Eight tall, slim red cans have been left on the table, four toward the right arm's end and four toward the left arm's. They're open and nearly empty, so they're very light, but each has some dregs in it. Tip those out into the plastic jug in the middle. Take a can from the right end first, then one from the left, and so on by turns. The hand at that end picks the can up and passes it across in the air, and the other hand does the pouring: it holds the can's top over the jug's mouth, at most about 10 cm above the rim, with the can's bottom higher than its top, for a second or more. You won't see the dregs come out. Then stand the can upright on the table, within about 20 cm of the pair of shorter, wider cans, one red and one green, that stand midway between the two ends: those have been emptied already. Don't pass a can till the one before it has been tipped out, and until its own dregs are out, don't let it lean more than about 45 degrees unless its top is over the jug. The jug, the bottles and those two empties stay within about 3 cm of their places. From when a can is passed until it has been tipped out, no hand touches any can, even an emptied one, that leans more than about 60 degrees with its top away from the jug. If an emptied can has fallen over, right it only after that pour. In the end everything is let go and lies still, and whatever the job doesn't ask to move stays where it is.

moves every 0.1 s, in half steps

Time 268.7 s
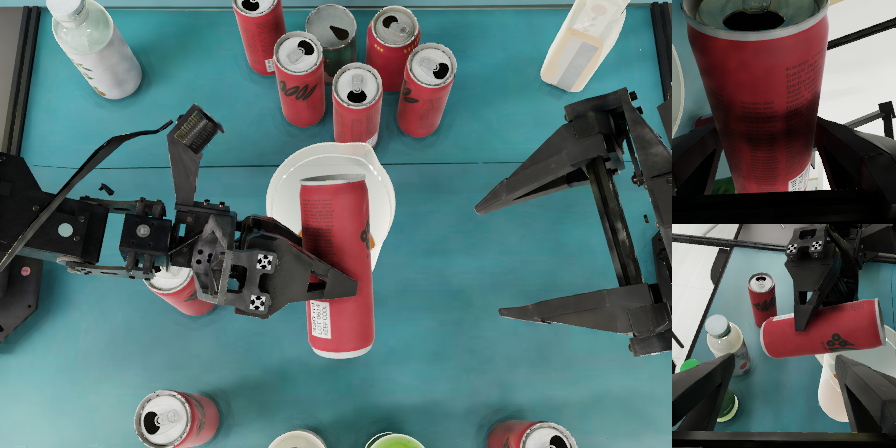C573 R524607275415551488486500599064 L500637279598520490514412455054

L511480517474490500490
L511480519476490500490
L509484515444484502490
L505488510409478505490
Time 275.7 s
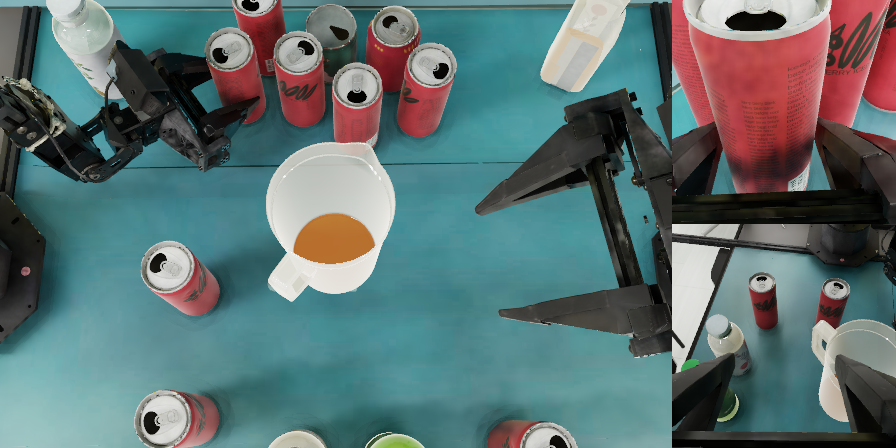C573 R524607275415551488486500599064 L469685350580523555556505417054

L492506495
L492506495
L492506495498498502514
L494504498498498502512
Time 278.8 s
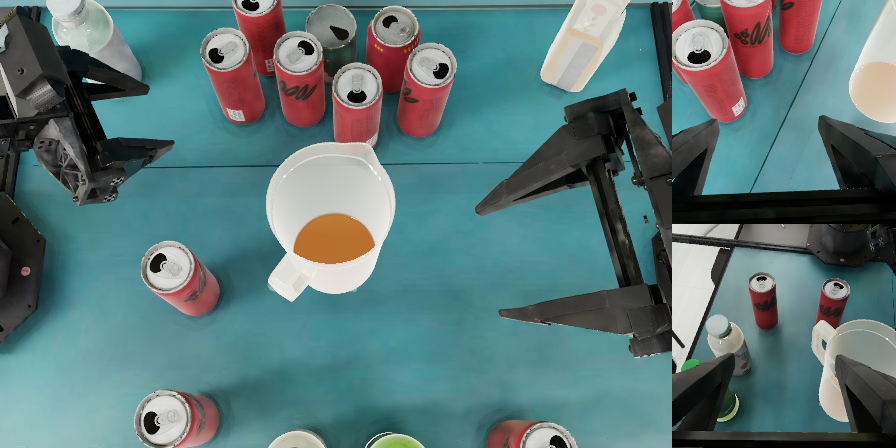C573 R524607275415551488486500599064 L452653323576556534540502408064

L507442460495514508500
L503450454495516512500
L498448442495522516500
L499448436495524516500
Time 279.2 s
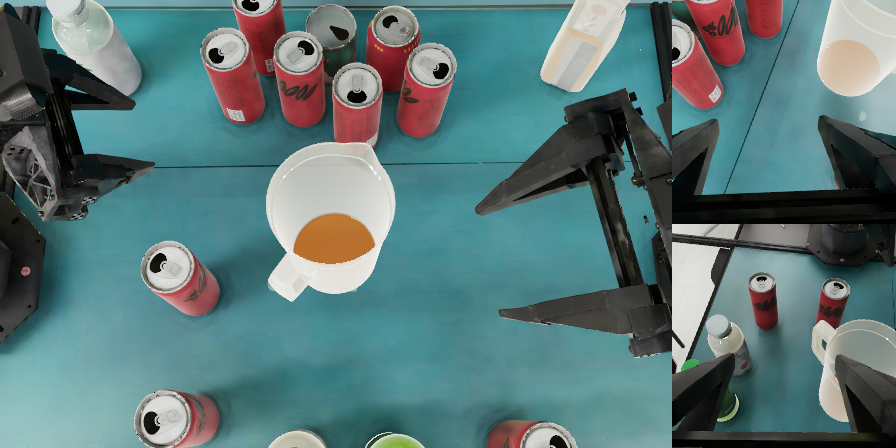C573 R524607275415551488486500599064 L450646314574563524530501405064

R488528497499500510500 L495468431495528516500
R478556496499500518500 L493488425495530518500
R480560497497498516500 L497494438497526516500
R480566495497498518500 L498510440499524514500
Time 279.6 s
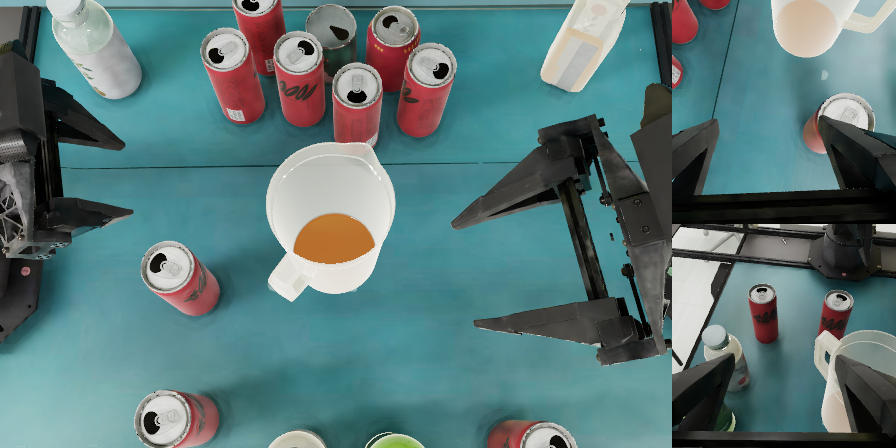C573 R520614274411543486485501599064 L448646303569572511515501401064

R476572498497500520500 L496524444499524514500
R476578498497500520500 L496534442499526514500
R484556501499500514500 L497528460499518512500
R488548501499502510500 L496530466499516512500
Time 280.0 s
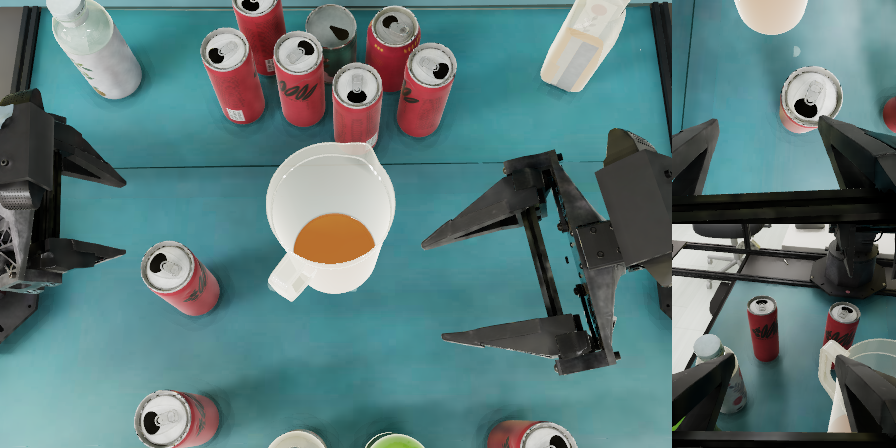C573 R516624273406532485485501599064 L447650295565576503504500400064

R488546501497502510500 L498530470499514512500
R490544501499500510500 L498530468499514510500
R492538499499500508500 L500526472499514510500
R496534500500500506500 L502520476499512508500
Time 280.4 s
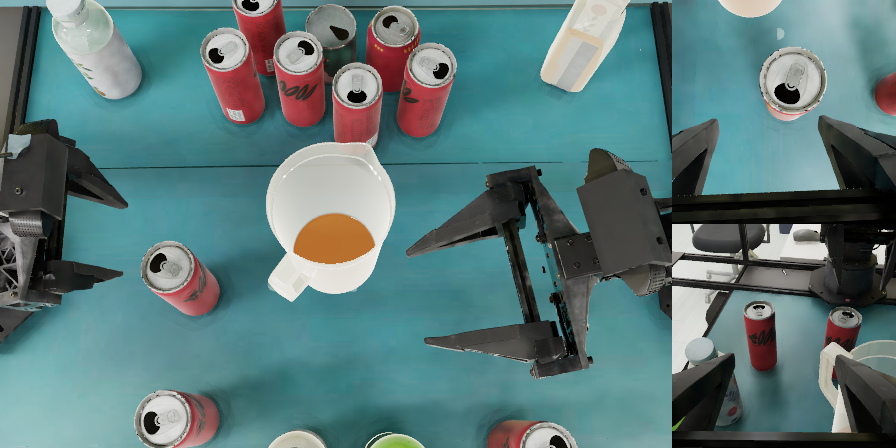C573 R514630273404526485485501599064 L446655291562579499498500400064

R496530500 L501516480502510506500
R498528500500500502500 L503514480502510506500
R498526500500500504500 L503514482500510506500
R500526500 L503514484500508506500
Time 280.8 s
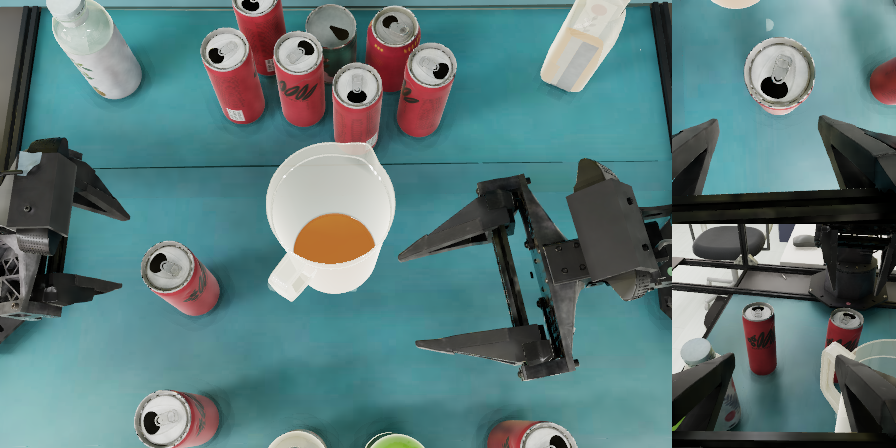C573 R512633272404522485485501599064 L445658289560580496494500400064

R500524500500500502500 L503512484500506504500
R502518500 L503508486500506504500
R504514500 L505504490
R504514500 L505502492
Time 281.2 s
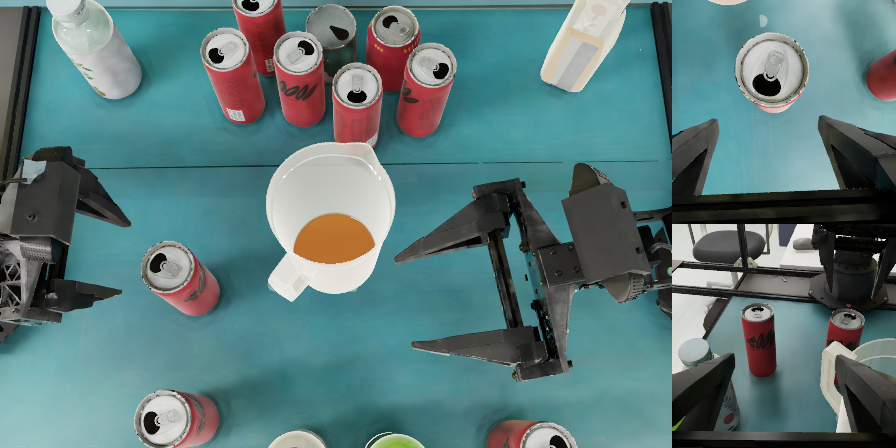C573 R512634272403521485485501599064 L445659288559581495492500400064

R504512500 L504500494
R506510500 L504500494
R506510500 L504500494
R504508500 L504498494
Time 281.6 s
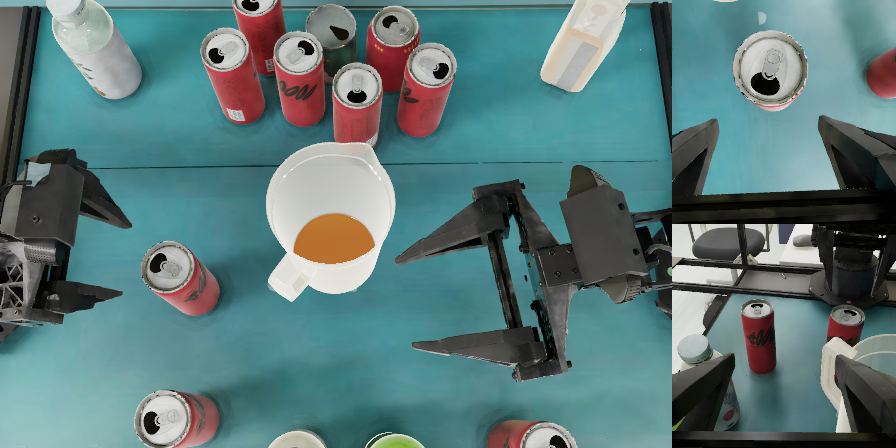C573 R512635272404522485485501599064 L445660288558582495492500400064

R502502500 L504496496
L504494498
L504494498
L504494498
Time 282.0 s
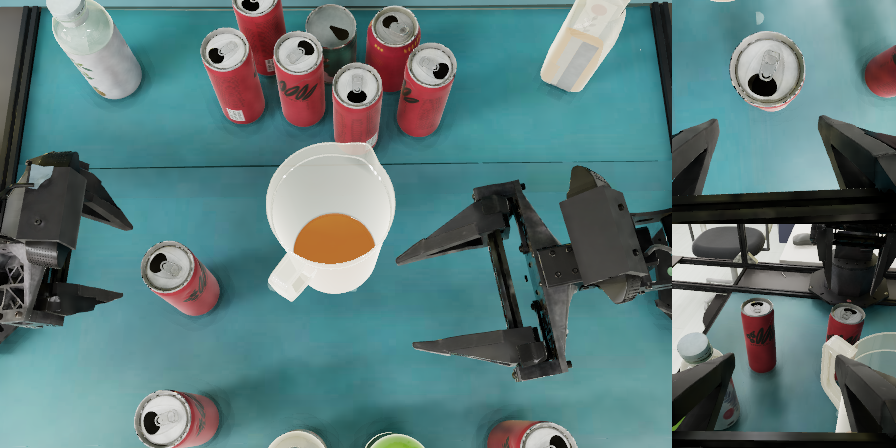C573 R512636272404522485485501599064 L445659287557582494491500400064

hold
hold
hold
hold
L510522501
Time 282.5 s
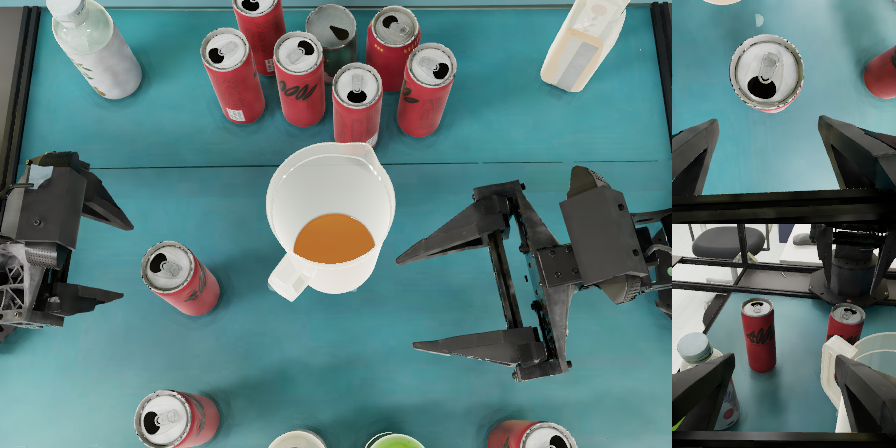C573 R512636272404522485485501599064 L446659287558581494490500400064

L520542501
L526558500
L524564502
L522560502
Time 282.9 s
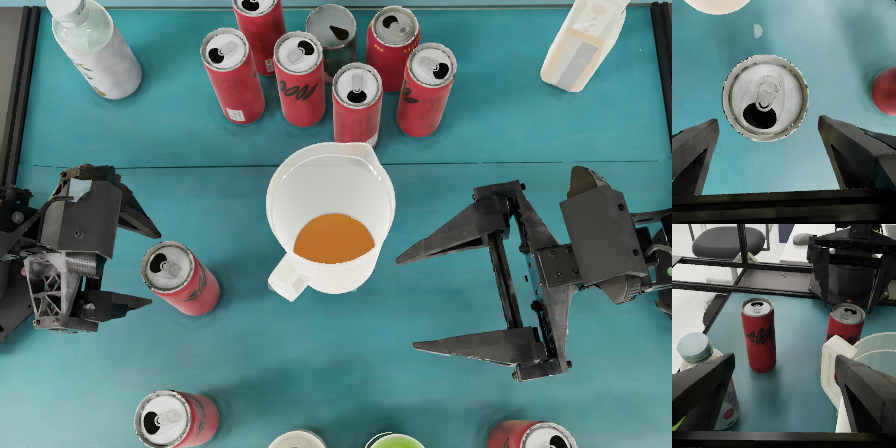C573 R512636272404522485485501599064 L451667287558581494490500400064

L520554501
L516544503
L510538503
L504528504
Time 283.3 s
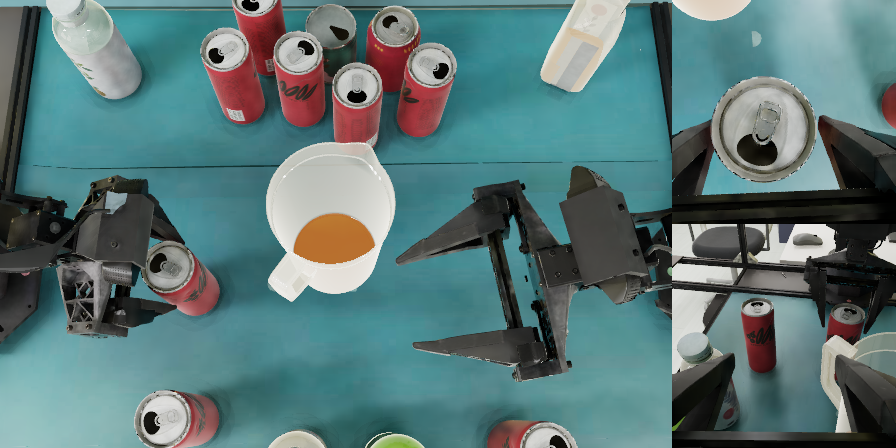C573 R512636272404522485485501599064 L456673286558581494490500400064

L500522504
L494516504500498502479
L492512505500498502479
L490510505500498502487
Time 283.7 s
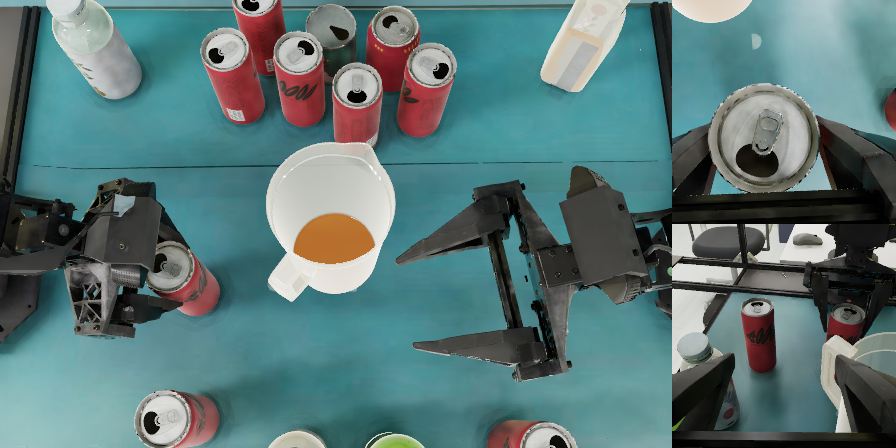C573 R512636272404522485485501599064 L457674286558581494490500400055

L490510505500498502489
L490510505500498502489
L490510505500498502489
L490498503
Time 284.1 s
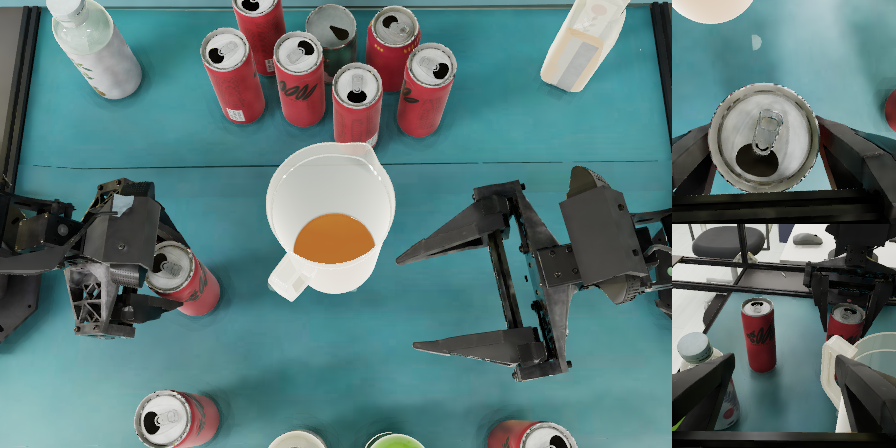C573 R512636272404522485485501599064 L456674286559581494490500400055

L492486503
L498466494500502502490
L509450487500504500490
L529432464500512496490
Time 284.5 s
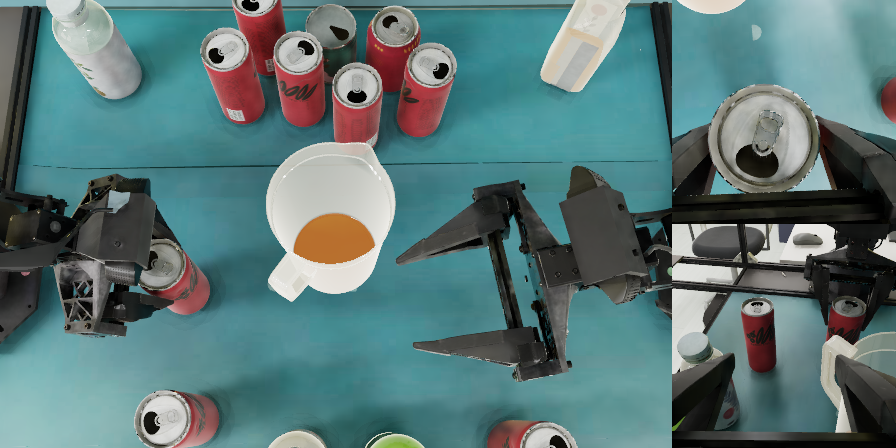C573 R512636272404522485485501599064 L455671286556583494490500401055

L540426443500520494490
L545434429500524494490
L547444427498524496490
L545452429498522496490
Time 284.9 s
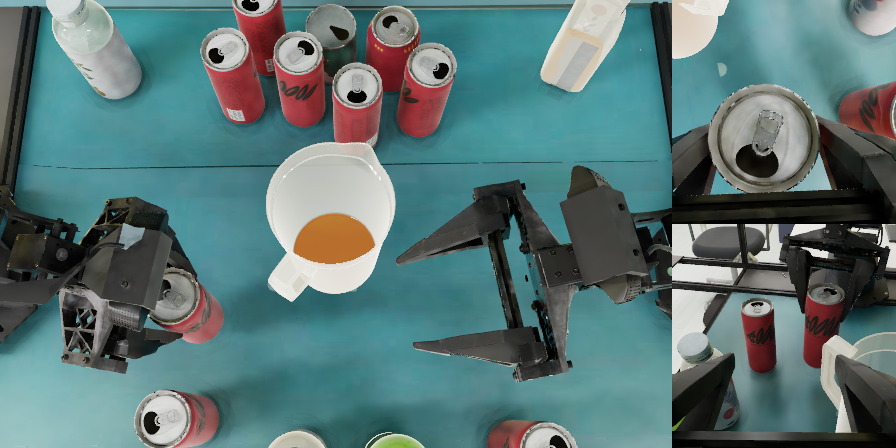C573 R512636272404522485485501599064 L461662275555583487477500403055

L549448433498518496490
L555444436500516496490
L559442438498516496490
L541454457498510496490
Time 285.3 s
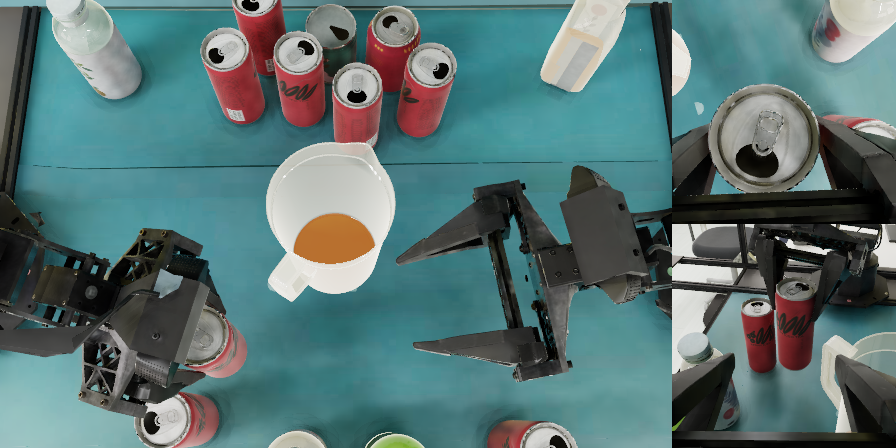C573 R512636272404522485485501599064 L469656266553583482468500405055

L558436472498504494490
L580416478498500494490
L597398495498494494490
L599392511498490494490
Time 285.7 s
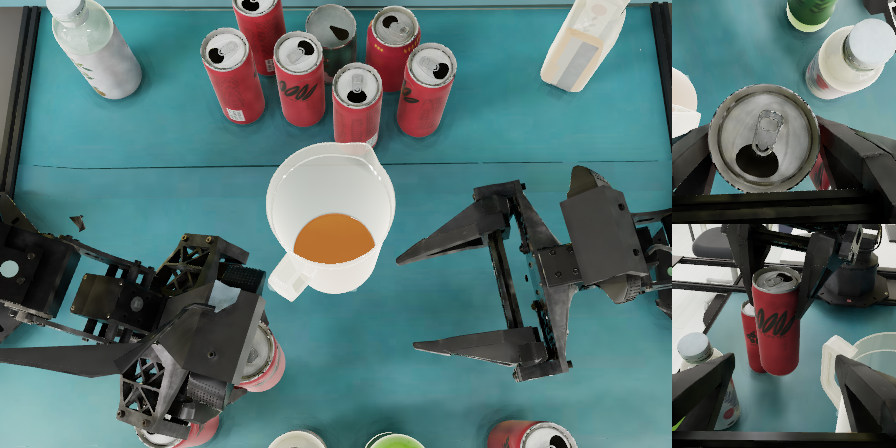C573 R512636272404522485485501599064 L482645263553583482469499405055

L596394527498486494490
L594396533498486494490
L582404528498488494490
L572410525498490494490
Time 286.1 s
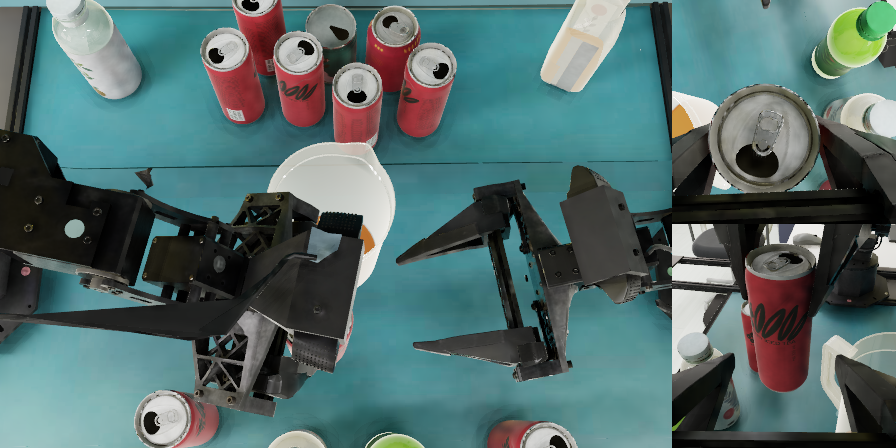C573 R512636272404522485485501599064 L497633268553583486476499403055

L545432515498494494490
L522452508499498492490
L506464500499500492490
L502468500499500492490
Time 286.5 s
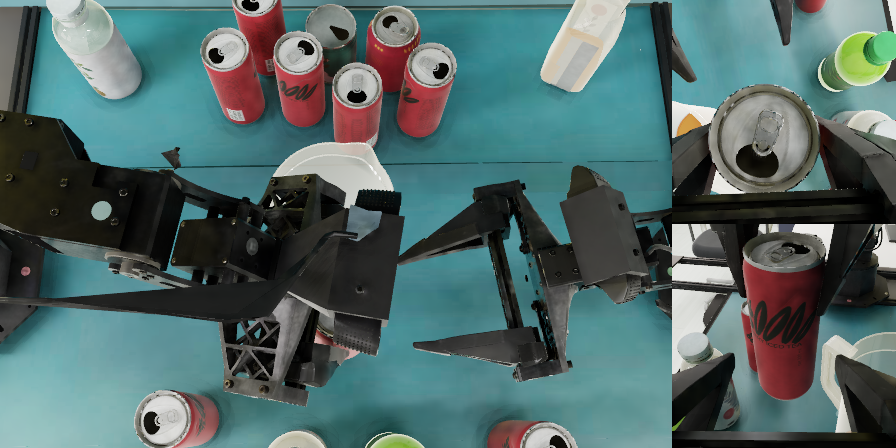C573 R512636272404522485485501599064 L501629269553583487477499403055

L502468500499500492490
L502468500499500492490
L500474500500500494490
L500478500
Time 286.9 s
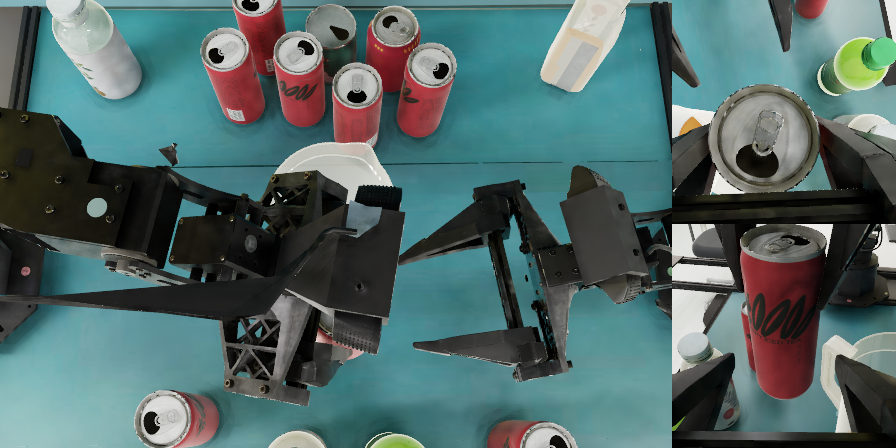C573 R512636272404522485485501599064 L501628269555583487477500403055

L498482500
L498488500
L498494498
hold
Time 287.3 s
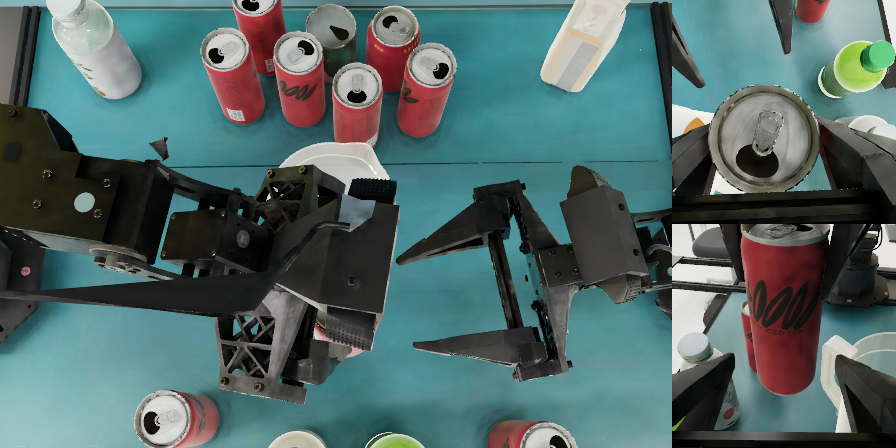C573 R512636272404522485485501599064 L501625269556582487477500403055

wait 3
R482502497
R464500495
R446502492
R440504492
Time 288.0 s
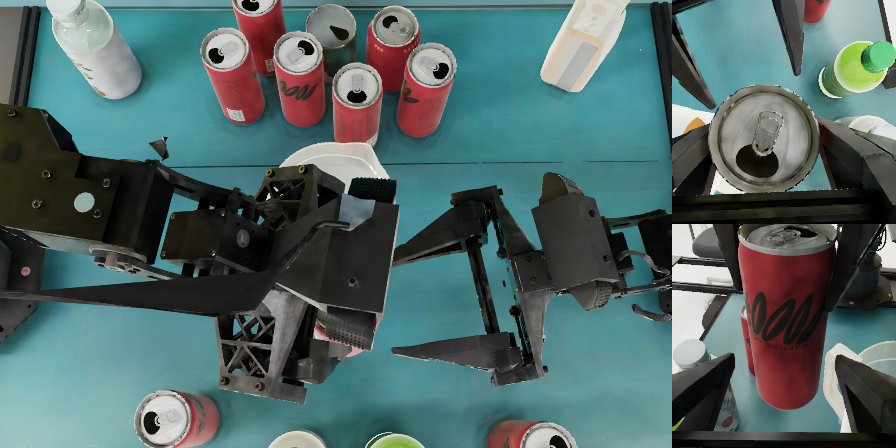C573 R507637271404523485485501599064 L501625269556582487478500403055

R446504494
R452504497
R464502497
R472500498
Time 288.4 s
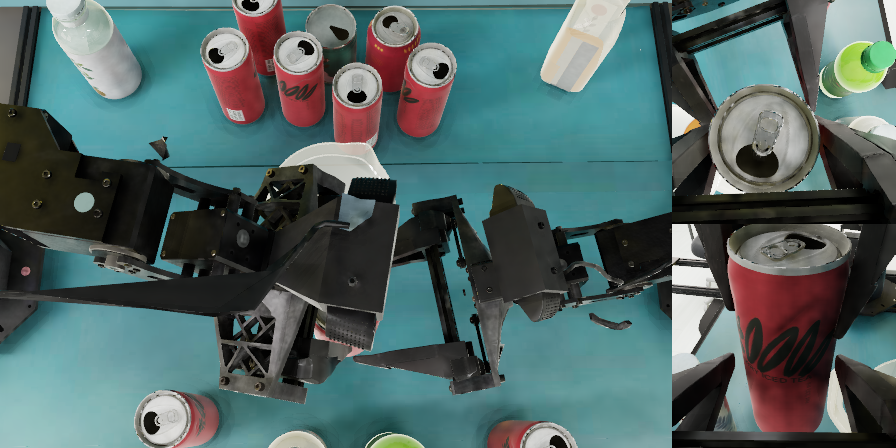C573 R500638270404523485485501599064 L501625269556582487478500403055

R482496501500500502479
R488496503500502502479
R492494501500500502487
R494496504500502502488
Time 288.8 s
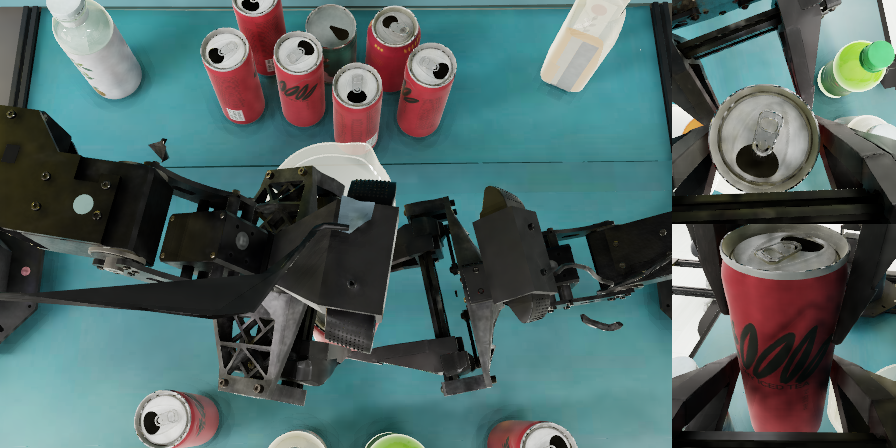C573 R499638270404523485485501599055 L501625269556582487478500403055

R494494504500502502488
R494494504500500502488
R494494504 L502500502500500500514
R496496504 L502500502500500500511
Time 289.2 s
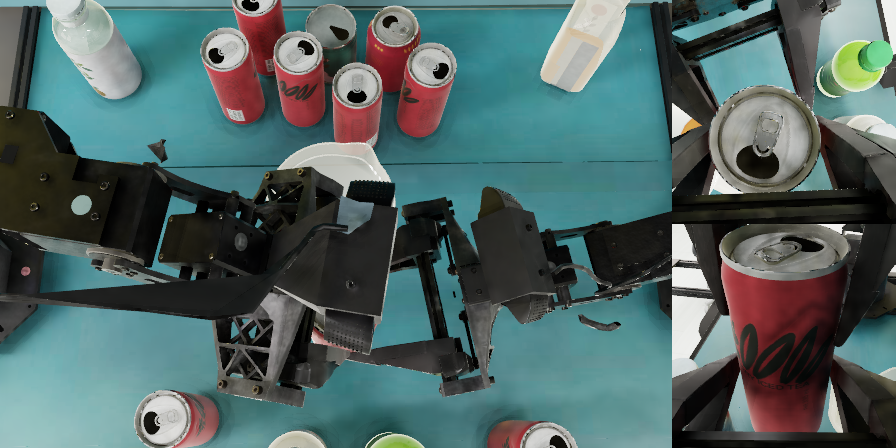C573 R498638270404522484484501599055 L501625269556582487478500403060

R498496504 L502502502500500500508
hold
hold
hold
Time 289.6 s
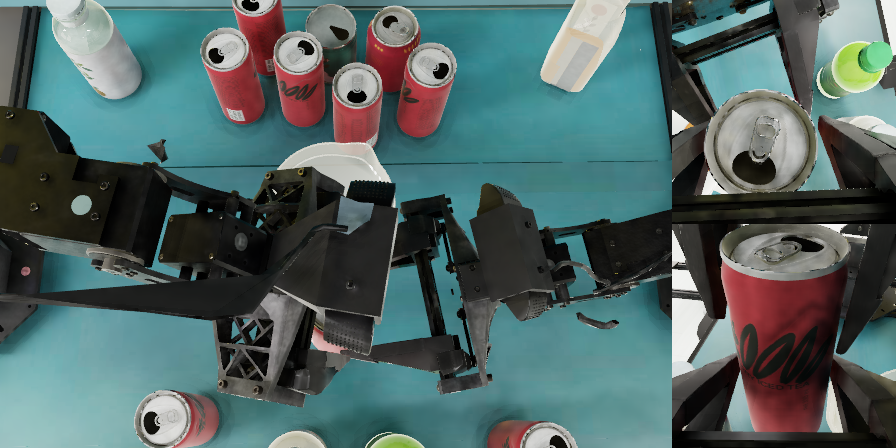C573 R498638270404522485485501599055 L501625269556582487477500403064

hold
L477484506500500498500
L455464509498500496500
L447460510
R500502502494502500490 L441460512499500490500
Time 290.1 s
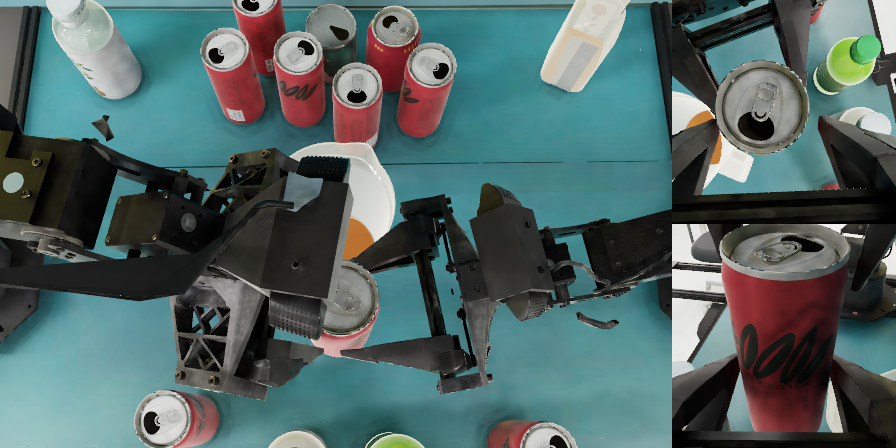C573 R498638270404522485485502599055 L495619270559579486477500403064

R498504504486506497490 L437462513497500486500
R498504504484506497490 L443464512497500484500
R496508506474508496490 L449468512496498478500
R493510510466510494490 L451474510494498471500
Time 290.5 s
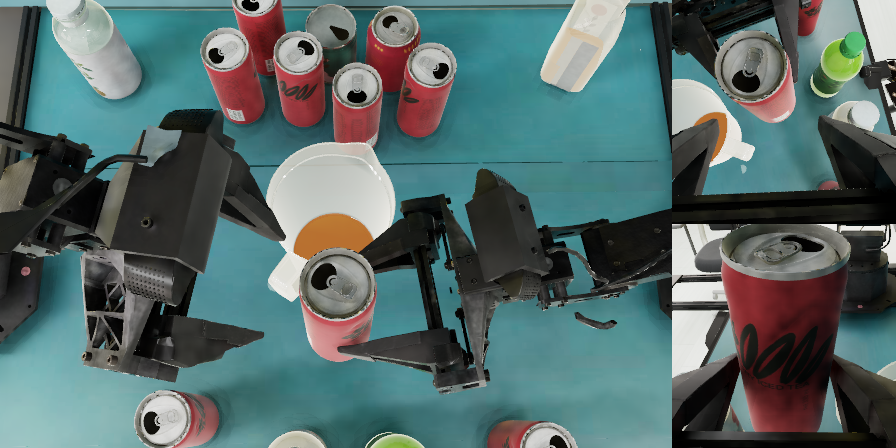C573 R498638270403522486489515598055 L485610272569570484477501403064

R491512513462512493490 L455476511494498466500
R491512515462512493490 L459480509494500466500
R491510513460512495490 L468488506494500471500
R491508513460512495490 L474496504494500475500
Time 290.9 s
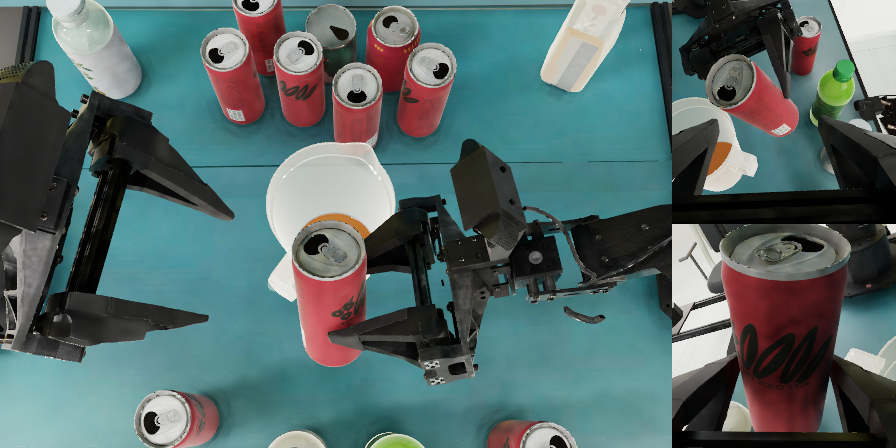C573 R496640272403522488498540592055 L478604273583552482478502402064

R491508513462512495490 L488508501497500488500
R491506513462512495490 L498516500
R489502513460510495490 L504522500
R489500515460510495490 L504524500
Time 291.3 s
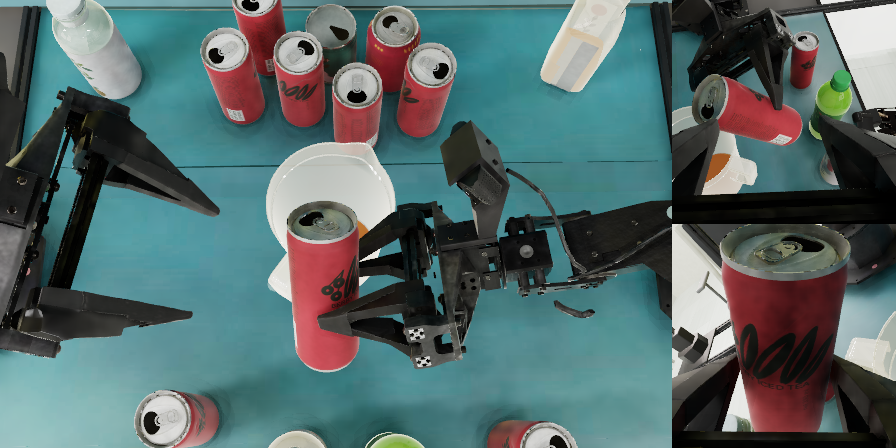C573 R495640274403522489506563577055 L476603273586547481478502402064

R489498515462512495490 L506522500
R489498513464512495490 L506522500
R489496511462512495490 L506518498
R489494515462512495490 L504514500
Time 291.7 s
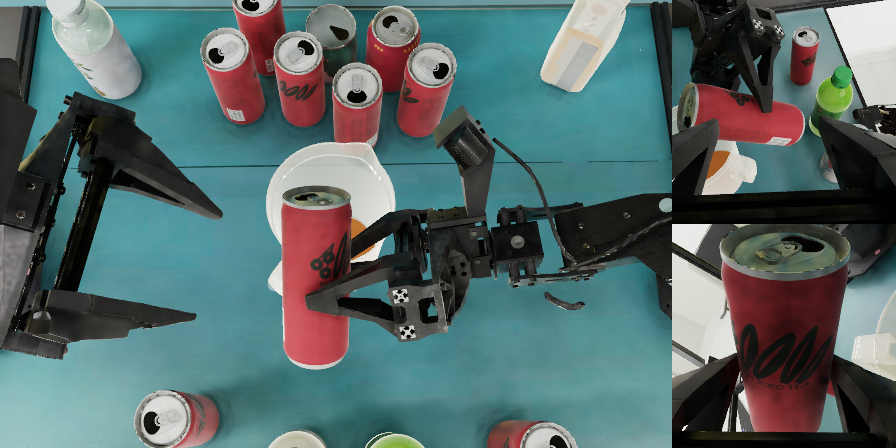C573 R493638275403522490513580558055 L477604273585549482478502402064

R489492515464510495490 L502508500
R491492513470510496490
R493492512478508496490
R493494510478506496490
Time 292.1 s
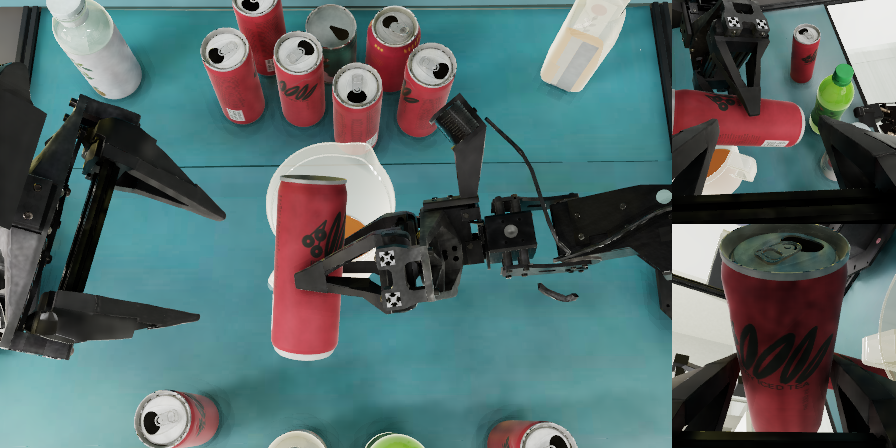C573 R491636277403522492517589542055 L477605274585549482478502402064

R491492509476506498490
R491492511478508498490
R496496506444514494490
R498500502410520491490
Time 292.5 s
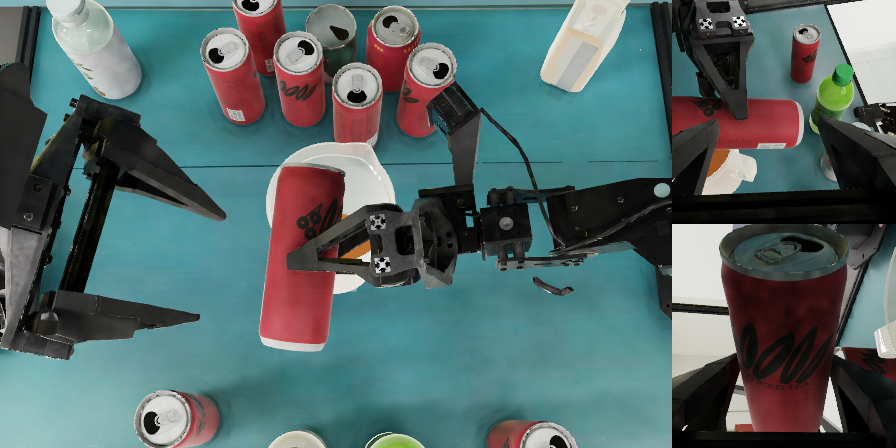C573 R490634278403522492521597509055 L477605274585549482478502402064

R500502500394522492490
R500502502394522492490
R500502502436514495490
R500504500478504496490
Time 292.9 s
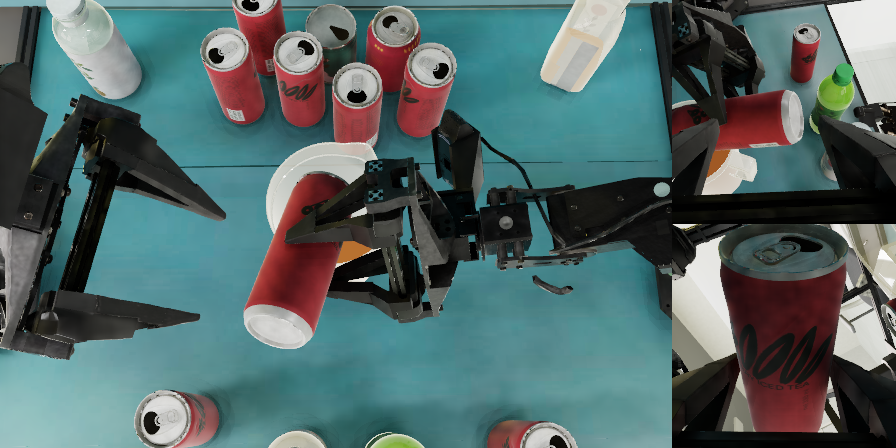C573 R490632278403521491523587455055 L477605274585549482478502402064

R500506500
R500506500
R500504502
hold
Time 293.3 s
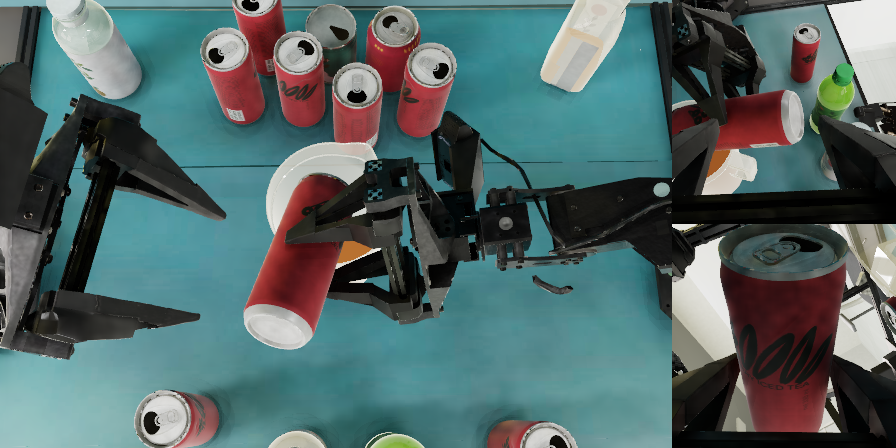C573 R490632278403521491523586454055 L477605274585549482478502402064

hold
hold
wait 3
R500500500540492503490
R500500500578484506490
